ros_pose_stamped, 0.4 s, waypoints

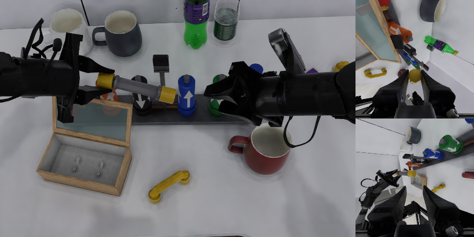R 300 -66 233, 32 76 -56, -12 -56 -82, 38. L 357 135 204, 44 -63 -64, 73 -16 67, 27. Camera -23 -13 719, 50 3 -86, 2 -100 -2
right_pose: {position: {x: 0.3002, y: -0.0661, z: 0.2331}, orientation: {x: -0.875, y: 0.126, z: -0.115, w: 0.454}}
right_gripper: {position: 0.0378}
left_pose: {position: {x: 0.3566, y: 0.1355, z: 0.2045}, orientation: {x: 0.763, y: 0.488, z: 0.019, w: 0.424}}
left_gripper: {position: 0.0271}

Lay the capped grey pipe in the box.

right_pose: {position: {x: 0.3161, y: -0.0269, z: 0.2285}, orientation: {x: -0.900, y: -0.048, z: -0.148, w: 0.407}}
right_gripper: {position: 0.0376}
left_pose: {position: {x: 0.3767, y: 0.1798, z: 0.2042}, orientation: {x: 0.820, y: 0.414, z: 0.086, w: 0.387}}
left_gripper: {position: 0.0132}
